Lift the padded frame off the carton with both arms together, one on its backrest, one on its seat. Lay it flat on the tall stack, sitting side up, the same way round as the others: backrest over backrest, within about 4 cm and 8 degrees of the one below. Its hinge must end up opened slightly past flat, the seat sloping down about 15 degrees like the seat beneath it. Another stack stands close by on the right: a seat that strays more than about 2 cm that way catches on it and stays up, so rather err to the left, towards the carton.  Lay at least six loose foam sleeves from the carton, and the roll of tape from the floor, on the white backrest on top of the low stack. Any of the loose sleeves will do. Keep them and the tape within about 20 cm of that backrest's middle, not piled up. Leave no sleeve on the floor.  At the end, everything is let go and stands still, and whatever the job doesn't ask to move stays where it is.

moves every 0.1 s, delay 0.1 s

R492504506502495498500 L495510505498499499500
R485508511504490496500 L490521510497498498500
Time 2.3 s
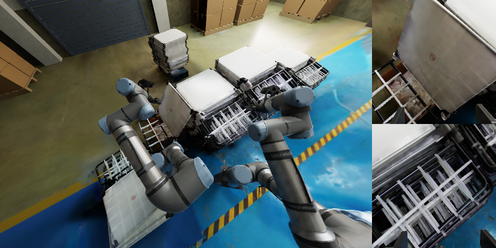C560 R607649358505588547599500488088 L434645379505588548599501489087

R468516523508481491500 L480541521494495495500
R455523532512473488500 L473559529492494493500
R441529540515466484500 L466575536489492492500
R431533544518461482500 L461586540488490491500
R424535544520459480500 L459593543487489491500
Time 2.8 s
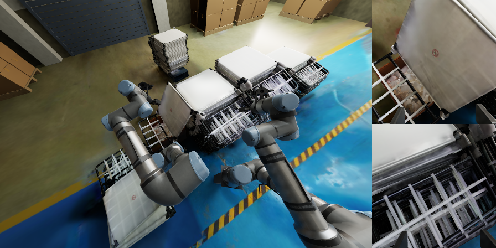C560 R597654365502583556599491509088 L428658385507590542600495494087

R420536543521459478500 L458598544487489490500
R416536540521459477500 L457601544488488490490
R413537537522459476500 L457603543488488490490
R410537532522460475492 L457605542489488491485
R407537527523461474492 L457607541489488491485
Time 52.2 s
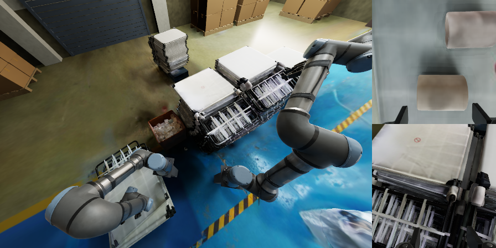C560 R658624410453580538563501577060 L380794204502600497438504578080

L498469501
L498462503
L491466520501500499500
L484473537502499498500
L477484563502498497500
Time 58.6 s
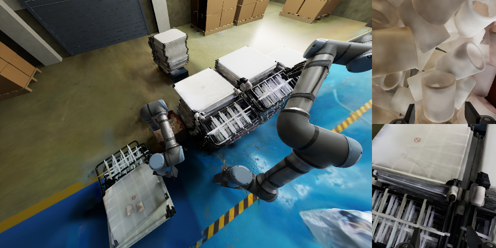C560 R658624410453580538563501577060 L407833440490599514423483562065

L499511502
L499511502
L499511502
L499511502
L499511502
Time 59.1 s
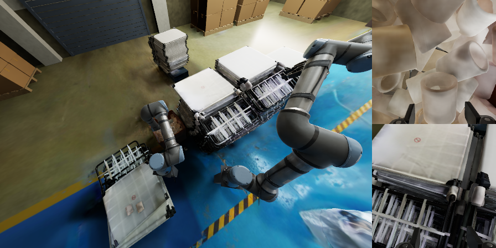C560 R658624410453580538563501577060 L407835441490599514423484562065

L499511501
L498511501
L498511501
L498511502
L498510502
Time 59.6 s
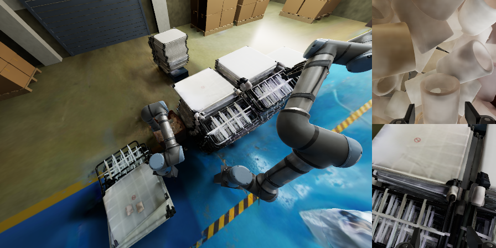C560 R658624410453580538563501577060 L407838441490599514423484562065

L498510502
L499509501
L499508501
L499506500
L499505500
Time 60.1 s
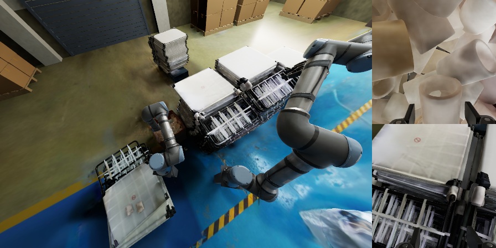C560 R658624410453580538563501577060 L407841442490599514423484562065

L499502500501500500487
L499501500501500500487
L499499500500500500482
L500498499500500500482
L500498499500500500471
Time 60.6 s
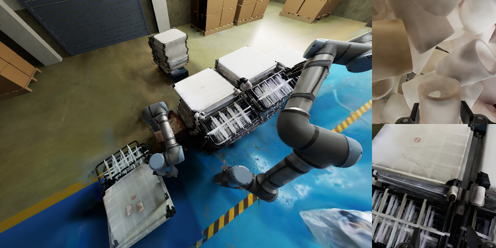C560 R658624410453580538563501577060 L406841442490598514424483562053

L500497499500500500473
L500497500500500500477
L500498500500500500478
L500498500500500500481
L500499500500500500481
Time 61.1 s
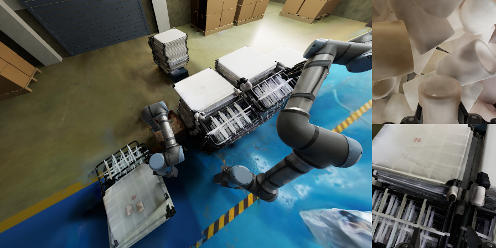C560 R658624410453580538563501577060 L407841442490598514424483562044

L500499500500500500481
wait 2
L500491499
L500482499
L501465498
L502451497
L493441486500498499490
L484436476499496498490
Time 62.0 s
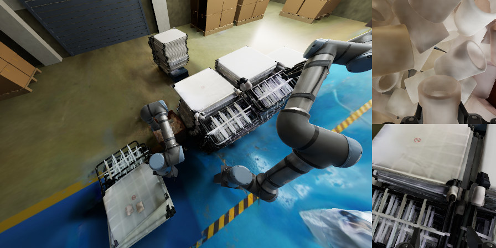C560 R658624410453580538563501577060 L407833441490598514424483562044

L470434456498492496490
L459433440498489494490
L455435425498486493490
L454437415498484492490
L458440406498483491490
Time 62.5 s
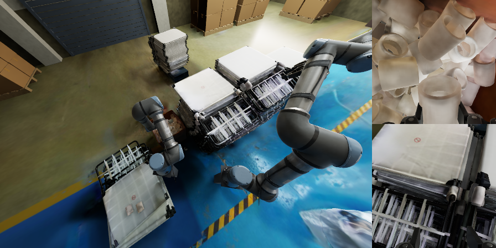C560 R658624410453580538563501577060 L398813428493599512418488556044

L462442401498482491490
L464447396498482491490
L465451393499481491490
L464457391499481492490
L462462390499480492490
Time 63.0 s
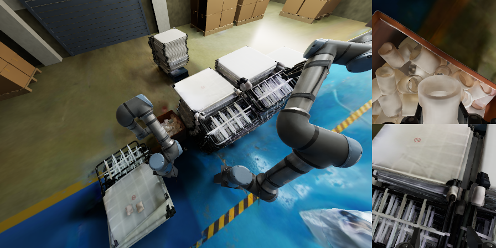C560 R658624410453580538563501577060 L386796398500600509408497540044

L460469390499480493490
L458474389499480494490
L456480389500480495490
L455484388500480495490
L455489388500481496490
